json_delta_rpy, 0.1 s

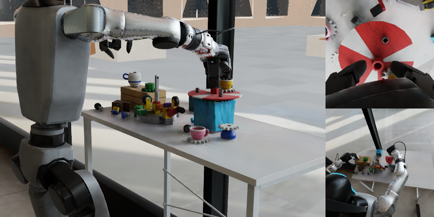R 433 -144 137, 4 3 -100, 68 73 4, 40, tips -27 53 126, -27 101 119, -53 38 50. L 326 165 207, -6 -60 -80, 85 -45 27, 45, tips 23 55 123, 26 106 126, 50 39 48. Camera -589 -1060 372, 65 72 -22, 74 -67 1

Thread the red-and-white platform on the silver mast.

{"right": {"position": {"x": 0.5, "y": -1.0, "z": -1.6}, "rotation": {"roll": -0.1, "pitch": 0.2, "yaw": -0.1}, "grip": 0.49}, "left": {"grip": 0.54}}
